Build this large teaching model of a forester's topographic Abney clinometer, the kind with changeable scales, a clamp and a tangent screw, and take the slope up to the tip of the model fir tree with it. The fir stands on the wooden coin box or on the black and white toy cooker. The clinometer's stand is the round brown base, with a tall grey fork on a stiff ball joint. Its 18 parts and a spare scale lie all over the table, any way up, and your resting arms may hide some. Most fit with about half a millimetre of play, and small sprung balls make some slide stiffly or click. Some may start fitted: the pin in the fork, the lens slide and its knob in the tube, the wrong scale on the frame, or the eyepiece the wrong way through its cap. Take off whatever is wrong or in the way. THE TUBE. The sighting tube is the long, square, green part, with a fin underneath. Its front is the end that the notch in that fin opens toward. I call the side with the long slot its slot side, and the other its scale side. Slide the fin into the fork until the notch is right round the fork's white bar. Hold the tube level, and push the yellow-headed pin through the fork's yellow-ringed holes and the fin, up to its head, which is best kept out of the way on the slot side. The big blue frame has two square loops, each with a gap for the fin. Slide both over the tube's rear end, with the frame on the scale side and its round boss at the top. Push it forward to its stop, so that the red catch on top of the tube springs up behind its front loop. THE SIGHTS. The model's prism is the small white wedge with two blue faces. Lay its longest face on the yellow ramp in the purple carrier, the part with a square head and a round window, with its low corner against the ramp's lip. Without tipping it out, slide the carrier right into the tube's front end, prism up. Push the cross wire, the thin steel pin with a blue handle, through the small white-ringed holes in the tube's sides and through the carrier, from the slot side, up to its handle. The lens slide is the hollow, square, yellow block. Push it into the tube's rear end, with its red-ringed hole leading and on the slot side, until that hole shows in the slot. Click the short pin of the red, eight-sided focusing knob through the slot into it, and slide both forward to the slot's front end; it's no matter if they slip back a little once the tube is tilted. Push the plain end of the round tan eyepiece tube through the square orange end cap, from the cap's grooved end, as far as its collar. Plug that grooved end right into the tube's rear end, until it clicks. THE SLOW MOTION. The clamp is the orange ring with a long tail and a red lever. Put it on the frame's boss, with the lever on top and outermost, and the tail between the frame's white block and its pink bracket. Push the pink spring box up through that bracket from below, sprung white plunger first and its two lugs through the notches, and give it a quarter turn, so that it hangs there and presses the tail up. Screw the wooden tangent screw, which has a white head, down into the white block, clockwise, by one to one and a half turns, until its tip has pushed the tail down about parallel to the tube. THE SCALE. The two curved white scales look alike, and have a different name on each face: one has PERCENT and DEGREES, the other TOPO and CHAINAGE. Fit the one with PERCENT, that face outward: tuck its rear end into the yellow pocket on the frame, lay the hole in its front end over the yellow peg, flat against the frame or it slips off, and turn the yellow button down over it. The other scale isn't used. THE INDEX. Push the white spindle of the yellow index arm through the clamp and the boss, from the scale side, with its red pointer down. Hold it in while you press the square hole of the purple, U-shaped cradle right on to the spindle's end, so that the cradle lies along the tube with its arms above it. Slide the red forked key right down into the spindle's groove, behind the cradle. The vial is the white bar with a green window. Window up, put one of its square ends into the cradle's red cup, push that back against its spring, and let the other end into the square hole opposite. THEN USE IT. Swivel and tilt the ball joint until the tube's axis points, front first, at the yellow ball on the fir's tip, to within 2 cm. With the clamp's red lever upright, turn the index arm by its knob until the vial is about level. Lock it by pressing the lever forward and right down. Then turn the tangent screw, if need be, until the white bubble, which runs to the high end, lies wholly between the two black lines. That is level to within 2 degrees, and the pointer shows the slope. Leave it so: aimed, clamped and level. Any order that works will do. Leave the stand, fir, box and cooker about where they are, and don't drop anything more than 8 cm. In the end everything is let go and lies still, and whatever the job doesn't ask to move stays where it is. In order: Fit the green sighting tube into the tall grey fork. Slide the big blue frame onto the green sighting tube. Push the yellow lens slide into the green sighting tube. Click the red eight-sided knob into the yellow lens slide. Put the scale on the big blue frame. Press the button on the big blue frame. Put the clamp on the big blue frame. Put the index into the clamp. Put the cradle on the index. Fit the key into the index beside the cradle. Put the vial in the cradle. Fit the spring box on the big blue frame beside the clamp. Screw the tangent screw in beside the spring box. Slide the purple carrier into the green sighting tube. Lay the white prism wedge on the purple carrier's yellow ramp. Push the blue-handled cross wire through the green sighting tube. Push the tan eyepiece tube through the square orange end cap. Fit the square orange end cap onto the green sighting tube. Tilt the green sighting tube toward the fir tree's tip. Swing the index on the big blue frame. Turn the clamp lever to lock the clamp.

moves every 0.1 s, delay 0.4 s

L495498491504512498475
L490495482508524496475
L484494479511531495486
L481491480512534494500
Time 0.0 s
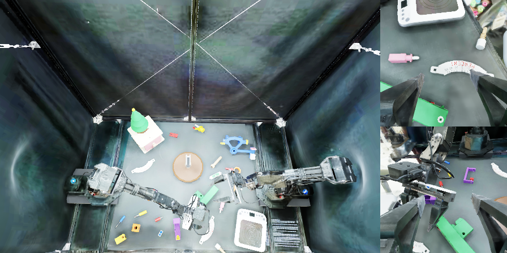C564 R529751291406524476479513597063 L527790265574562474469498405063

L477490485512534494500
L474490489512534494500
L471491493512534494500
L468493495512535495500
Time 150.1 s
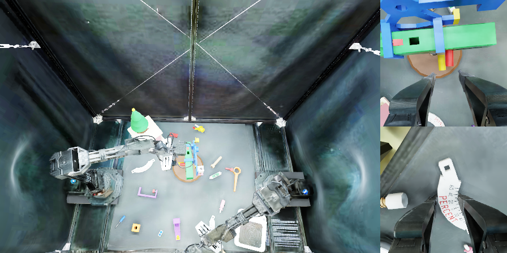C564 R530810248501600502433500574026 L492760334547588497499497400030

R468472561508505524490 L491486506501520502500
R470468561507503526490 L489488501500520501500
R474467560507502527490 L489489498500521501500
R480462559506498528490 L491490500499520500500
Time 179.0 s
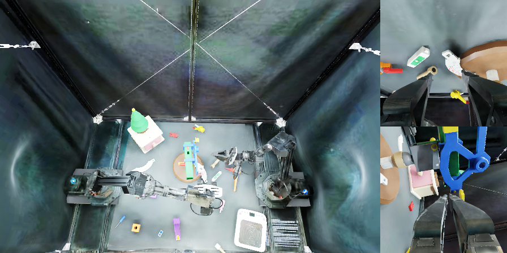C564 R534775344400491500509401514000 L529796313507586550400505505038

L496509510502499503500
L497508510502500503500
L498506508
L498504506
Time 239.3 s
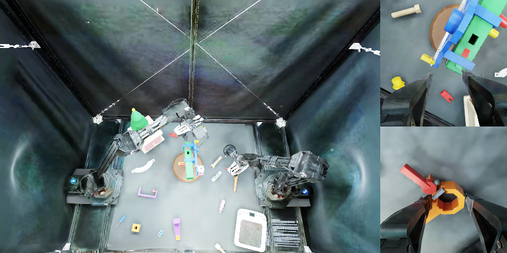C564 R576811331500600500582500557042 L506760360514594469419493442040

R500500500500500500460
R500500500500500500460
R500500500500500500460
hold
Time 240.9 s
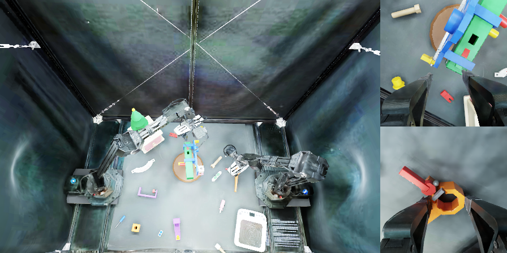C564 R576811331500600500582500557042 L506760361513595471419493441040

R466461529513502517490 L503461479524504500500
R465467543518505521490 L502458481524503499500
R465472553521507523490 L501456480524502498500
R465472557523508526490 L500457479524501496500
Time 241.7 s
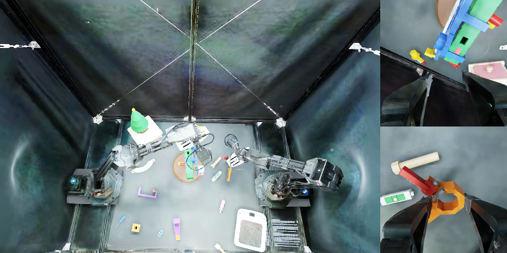C564 R562793348471592526584511553042 L508742348505597523414516451040

R468447524518494534490 L500520484518509495500
R469444508514489534490 L499512490511507496500
R472443497512485533490 L499504495506504498500
R477445482509481532490 L498499500
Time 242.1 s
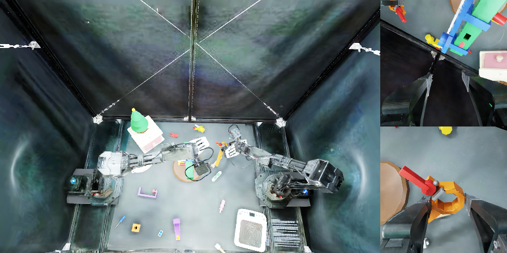C564 R550781364442566548578529555042 L509740342512587547414533461040

R482446472507479531490 L499498500
R490449461503476529490 L499498499
R496453455500474527490 L499498500
R493465458497474522490 L500497499
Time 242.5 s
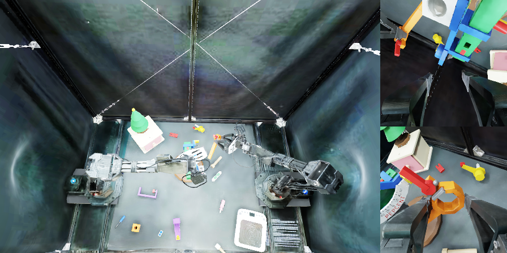C564 R540763364415530543552548571042 L509743339518583553413538470040

R488478464494474517490
R475499483493480507490 L500500498
R465510500494487501490
R463515505496492498490
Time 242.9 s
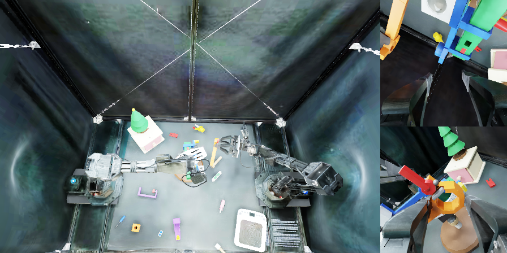C564 R536748349401499514511559580042 L508743340518582554413539470040

R466516504497493498490
R471508505498496500490
R474501505
R483496504
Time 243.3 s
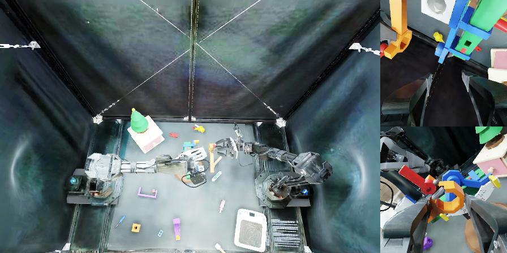C564 R527753344400497495494567574042 L508743339518582555413539470040

R490494503
R495494505
R496493504
R496493505
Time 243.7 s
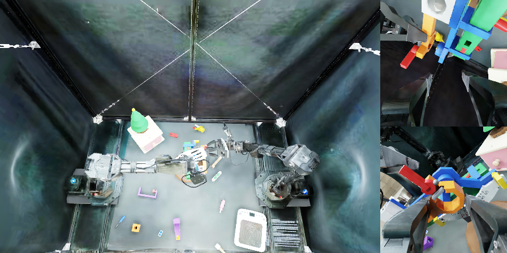C564 R519757344400499490492570571042 L508743339518582555413539470040

R497494504
R498494503
R498496502
R499497501
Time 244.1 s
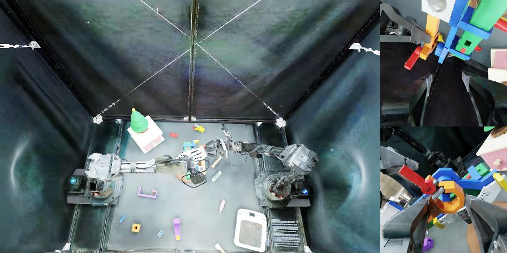C564 R518757344400498491492569572042 L508743339518582555413539470040

hold
hold
hold
R499499500499500499490
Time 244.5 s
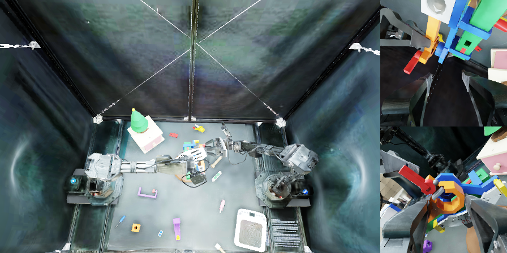C564 R518755345400497491492569572042 L508743339518582555413539470040

R498498499
R497500498499499498490
R497499498
R497498498
R497499499
R497498499
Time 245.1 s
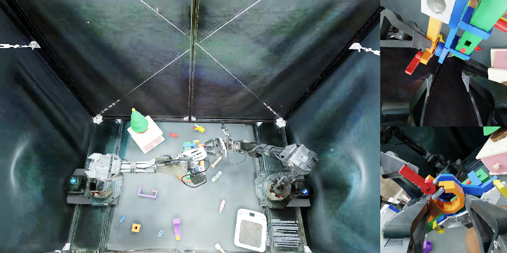C564 R517756345400499491493569572042 L508743339518582555413539470040

R497499499
R496500500
R494500499
R492500499
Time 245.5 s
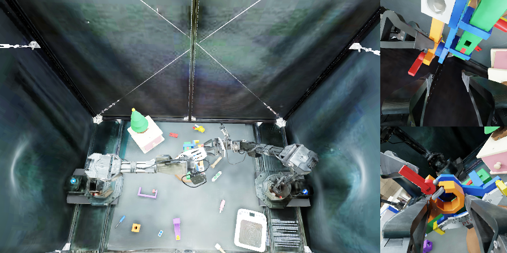C564 R516755345400499491493569572042 L508743339518582555413539470040

R491499499
R494500499
R497501500
hold
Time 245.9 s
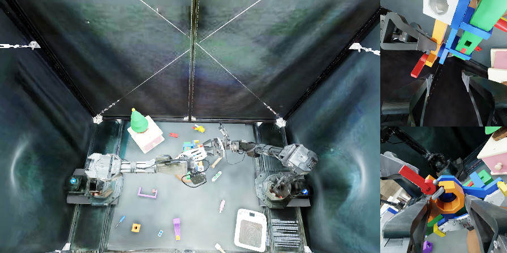C564 R514755344400499491493569572042 L508743339518582555413539470040

hold
hold
hold
hold
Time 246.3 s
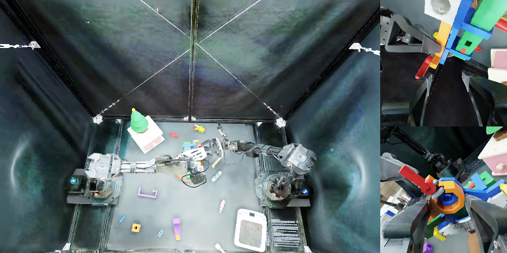C564 R513755344400499491493569572042 L508743339518582555413539470040

R499501500502499499490
R499501500504498497490
R499500500504499497490
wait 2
R499499498
R499499498
hold
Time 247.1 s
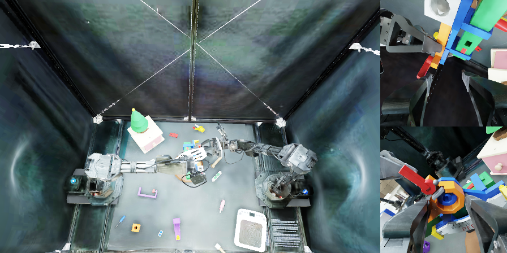C564 R513755344401501490493567574042 L508743339518582555413539470040

hold
hold
hold
hold
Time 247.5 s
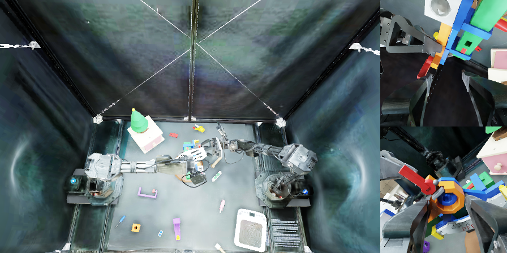C564 R513755344401502490494567574042 L508743339518582555413539470040

R500499499500499501517
R500500499500499500517
R500500499500499500514
hold
R501502501
R501502501
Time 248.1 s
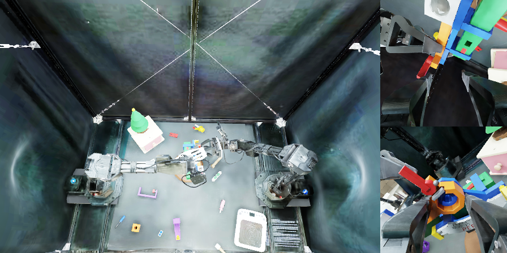C564 R512755344401502489493566575056 L508743339518582555413539470040

R501501502
R511502502
R521502504
R533503510500504499500
R539502515500506499500
R538501522500510499493
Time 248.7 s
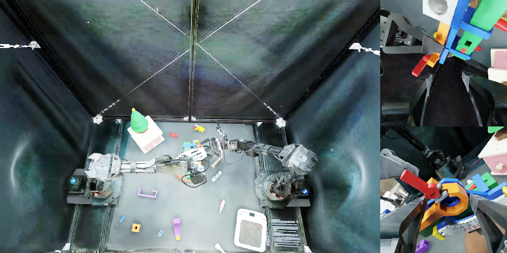C564 R513755343401502488492566575057 L508743339518582555413539470040

R536501527499512499493
R533501527499513499500
R528503531501514498500
R524505535503516497500
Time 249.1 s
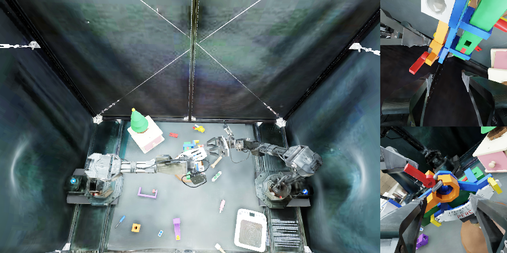C564 R524755348400503493497566575055 L508743339518582555413539470040

R517505528503513497500
R509507531505513495500
R502508536507514492500
R500506531506511494500
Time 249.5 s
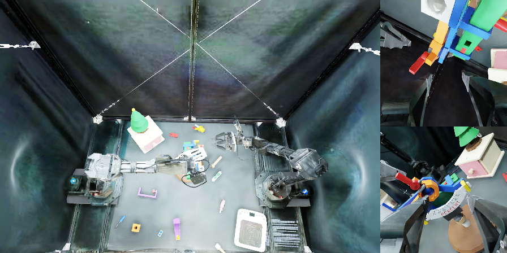C564 R533756359400504509509565576051 L508743339518582555413539470040

R498506533506511493500
R496509537507513491500
R496507529505510493500
R497509530505510491500
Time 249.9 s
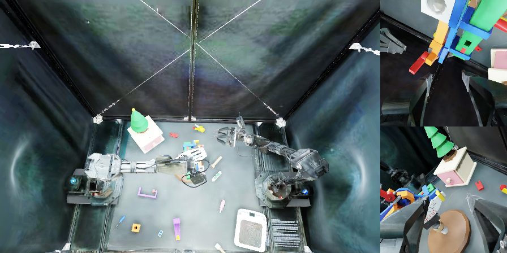C564 R535758370403510524525558578051 L508743339518582555413539470040

R497510536506512489500
R498508527504510491500
R498508527504510490500
R499511532504511487500
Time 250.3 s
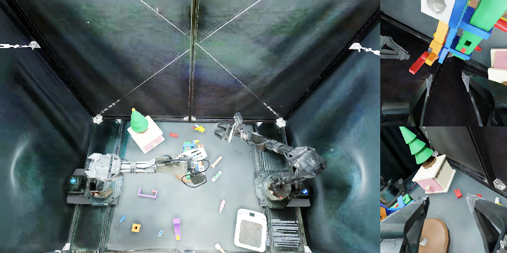C564 R534760380408517536539548578051 L508743339518582555413539470040

R499515536503512484500
R500517535502513483500
R500518530501511482500
R499519525498510482500
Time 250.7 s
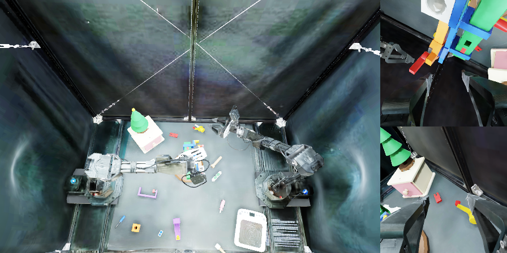C564 R533763390417526549555536575051 L508743339518582555413539470040

R499520518496508481500
R498521513495507481500
R496521505493504481500
R495522500491502482500
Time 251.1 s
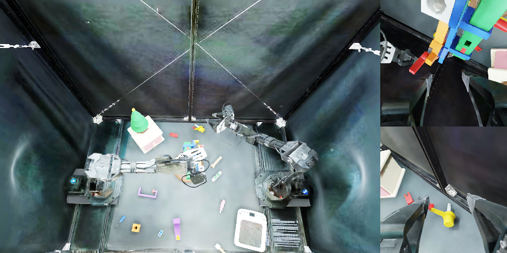C564 R533770401432542559571519568051 L508743339518582555413539470040

R494521493489499482500
R493520488488498483500
R491517484488497486500
R491512483490496489500
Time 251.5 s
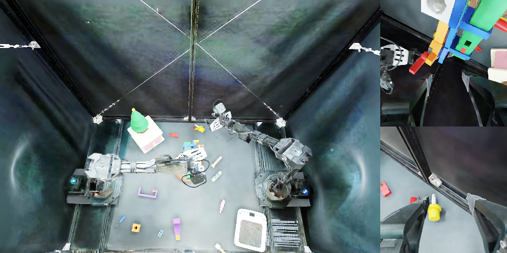C564 R532778403447562559577505564051 L508743339518582555413539470040

R492507486491496492500
R495503491494497495500
R497502493495498496500
R496501493496498497500
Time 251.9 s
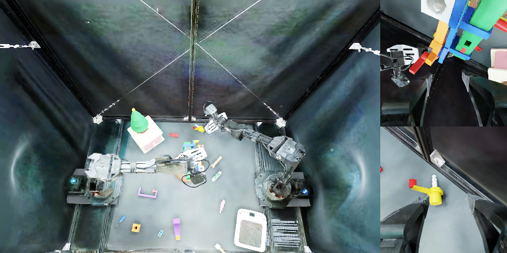C564 R529786398459578547574499567051 L508743339518582555413539470040

R496501493496498497500
R496500493497498498500
R497500494497498498500
R496500493497497498500
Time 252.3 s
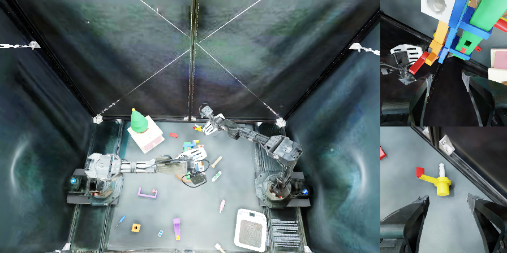C564 R528788394462584540572499570051 L508743339518582555413539470040

R497498496498498499500
R498498499
R499497501
R500497502
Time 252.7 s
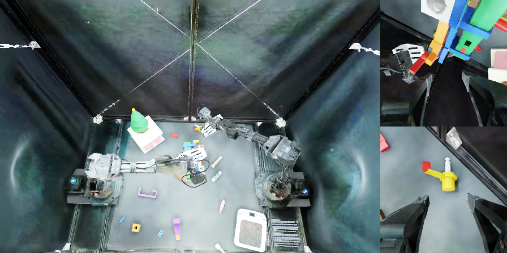C564 R527789391464587535569500572051 L508743339518582555413539470040

R499497501
R499496501
R500498501
R500498501
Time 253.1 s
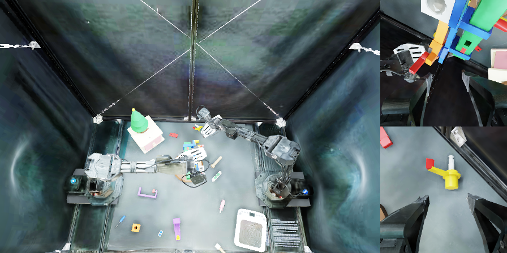C564 R526789391464587534569500573051 L508743339518582555413539470040

R500498501
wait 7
R501506502
R503513503499501500500
R504518504
R506520503
R508520503498502499494
R509520501498502498494
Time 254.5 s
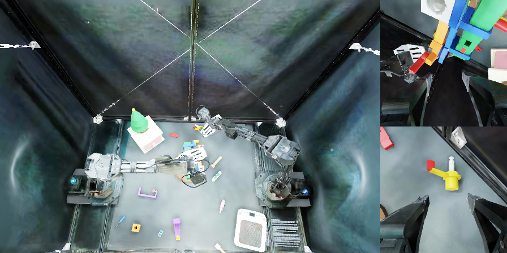C564 R526789391463586534568500573051 L508743339518582555413539470040

R509520500498502498500
R509520500498502498500
R508519500498502499500
R509519500498502499500
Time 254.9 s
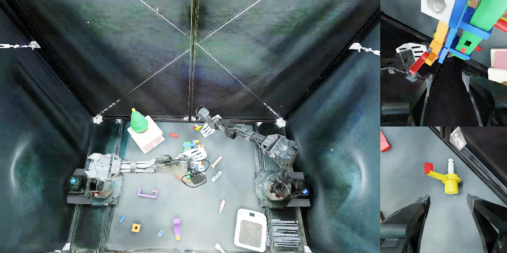C564 R526792393463586534569501572046 L508743339518582555413539470040

R508515500498502499500
R508514499498502498500
R507511499498501498500
R507511498498501498500
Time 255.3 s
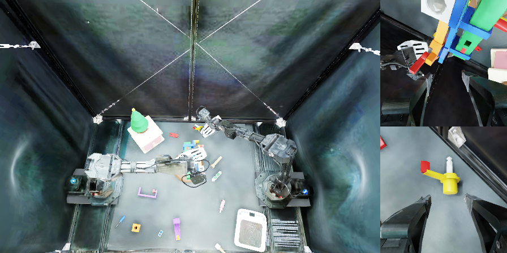C564 R526795393463586535570501572045 L508743339518582555413539470040

R507511498498501498500
R507511498498501498500
R505508499
R503505499
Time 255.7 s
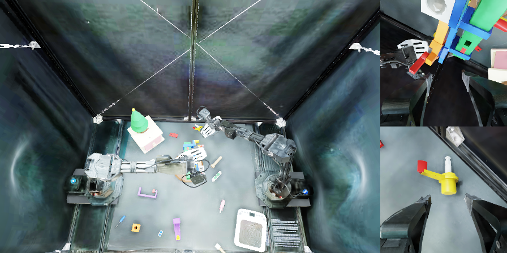C564 R527796393463586535570501571045 L508743339518582555413539470040

R502503499
R501502500
hold
hold
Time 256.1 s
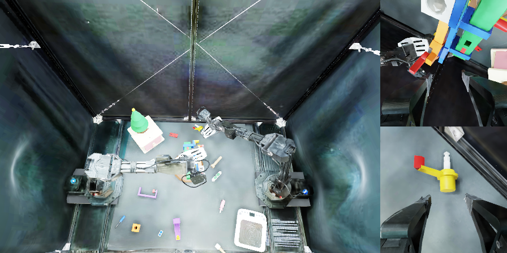C564 R528798393464587534570501571045 L508743339518582555413539470040

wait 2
R497507503
R495513506
R494515507
R492510509
R493507508
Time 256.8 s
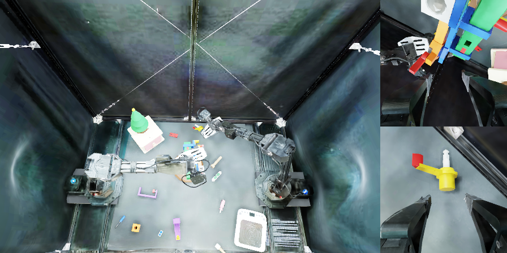C564 R528800393465588533571501571045 L508743339518582555413539470040

R493504507
R493503507
R494501506
R494500506
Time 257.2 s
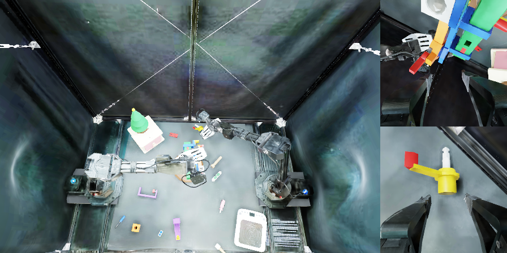C564 R527806394466588533571501571045 L508743339518582555413539470040

R494502506
R494500506
R496498504
R496496504
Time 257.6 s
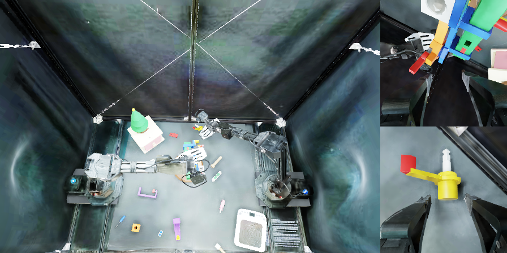C564 R526808395466588533571501571045 L508743339518582555413539470040

R496496504
R496495503
R497495503501500501492
R498496502501500501492
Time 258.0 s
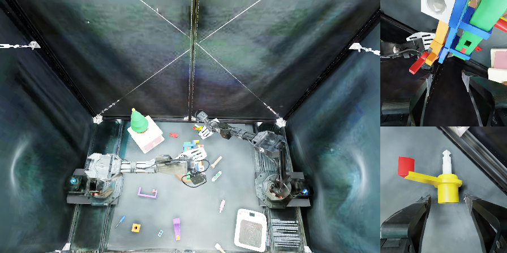C564 R526810396465588533571501571045 L508743339518582555413539470040

R498497502500500501495
R499497501
hold
hold
R499499500500500500487
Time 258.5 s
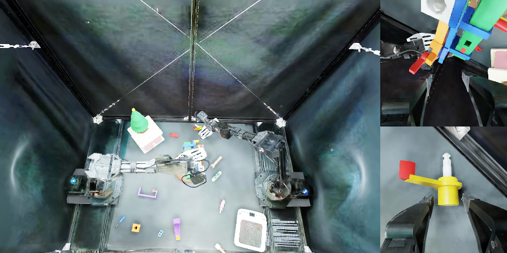C564 R525809396465587533571502571037 L508743339518582555413539470040

R499499500500500500487
R500500499500500500493
R500499500
hold
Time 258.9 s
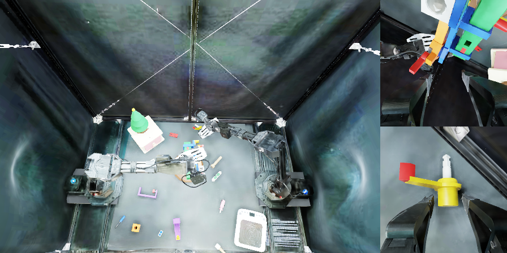C564 R525809396465588533571502571031 L508743339518582555413539470040

hold
R499499500500500500475
R500499500501500500475
R499499500501500500476
hold
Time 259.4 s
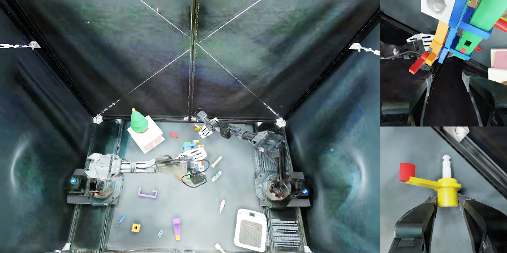C564 R525808396465588533571502571026 L508743339518582555413539470040

hold
R499500498
hold
hold
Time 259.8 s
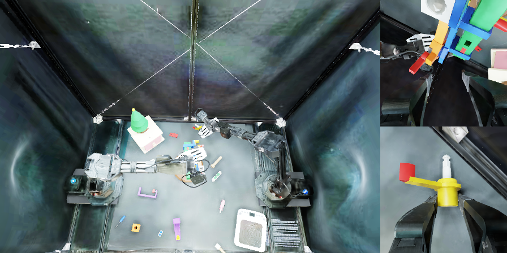C564 R525808397465587534571501570025 L508743339518582555413539470040

hold
hold
hold
hold
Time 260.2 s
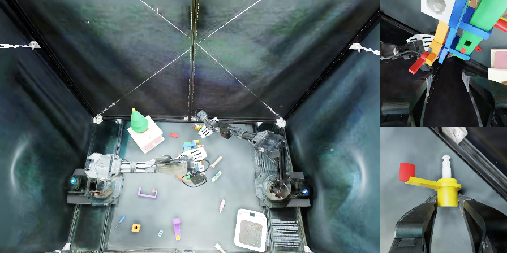C564 R525808397465587534571501570025 L508743339518582555413539470040

hold
R500490499 L503492505494494499500
R499481500 L506483511489488497500
R507473493501498497490 L506481516485486497500
R515468487503496493490 L505483520483485497500
R530469476505493487490 L505498520482486497500
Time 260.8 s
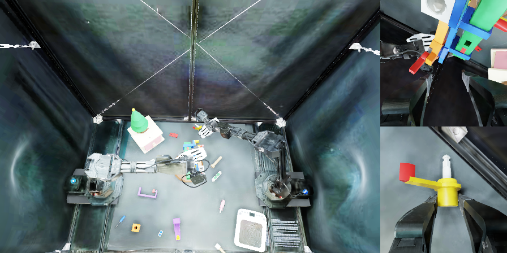C564 R525808397465587534571501570025 L509741339519583553414540469040

R542473468506491483490 L506514518481487497500
R551476467507491480490 L506523516482488497500
R556478469509491479490 L506524516482488496500
R560479474510492479490 L505517511489492497500
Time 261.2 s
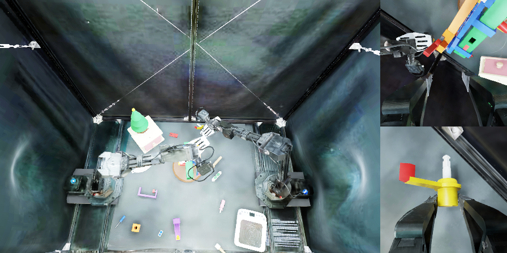C564 R531799392471589535568494573025 L510735344514591539423535447040

R561479478511493480490 L503509506495497499500
R563480482513494479490 L503504502
R564481485514495478490 L503504500
R560490493515495472490 L503504500
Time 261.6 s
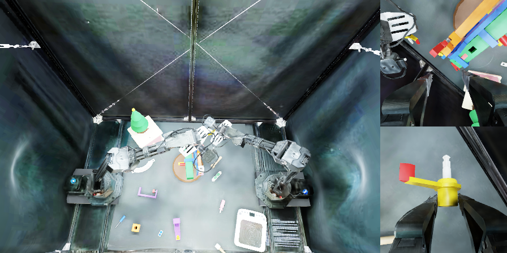C564 R549789381488590542555471578025 L511741349513596523433526430040

R556499501516494466490 L503503500
R548501509517493463490 L502502500
R540498513518492463490
R527492516520490464490
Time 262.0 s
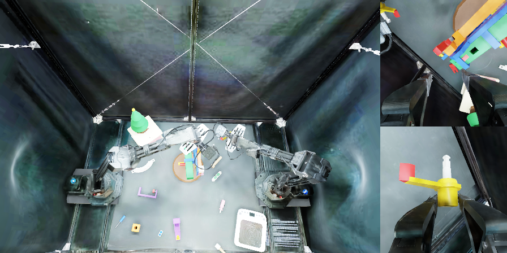C564 R571781376506582557540445574025 L512742350513597522434525430040

R519487516522488465490
R505481514524485468490
R496477512525482471490
R482475507526479474490
